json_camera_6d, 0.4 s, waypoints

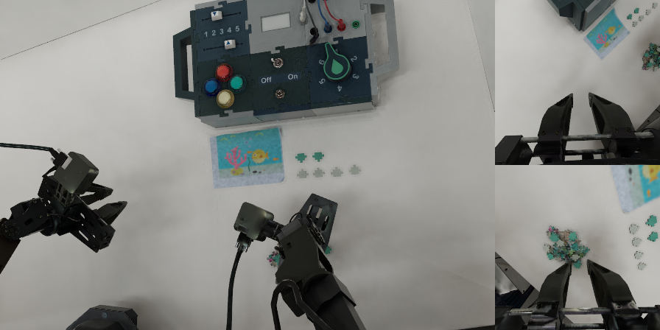R 111 135 813, 20 13 97, 38 -92 4, 27. L -235 62 824, 49 -17 85, 73 61 -30, 30. Camera 859, -29 -7 -95
{"right": {"position": [0.111, 0.135, 0.813], "rotation": [-0.904, -0.359, 0.230, 0.379, -0.925, 0.044], "gripper": 0.027}, "left": {"position": [-0.235, 0.062, 0.824], "rotation": [0.468, -0.774, -0.427, 0.735, 0.609, -0.298], "gripper": 0.030}}

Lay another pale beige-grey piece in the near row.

{"right": {"position": [0.112, 0.146, 0.825], "rotation": [-0.930, -0.291, 0.227, 0.313, -0.947, 0.070], "gripper": 0.026}, "left": {"position": [-0.235, 0.062, 0.824], "rotation": [0.468, -0.775, -0.426, 0.735, 0.608, -0.300], "gripper": 0.030}}
